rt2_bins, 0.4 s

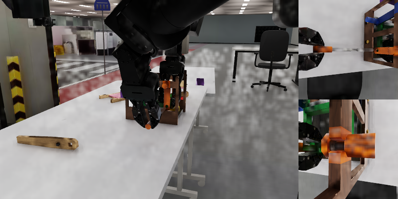R 350 -11 58, 2 26 -97, -100 4 -1, 18. L 357 220 73, -2 -49 -87, -100 3 1, 16. Camera 174 842 318, 27 -92 -27, -96 -28 0

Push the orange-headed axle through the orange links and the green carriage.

0 128 128 128 128 128 128 255 129 119 128 129 127 127 255
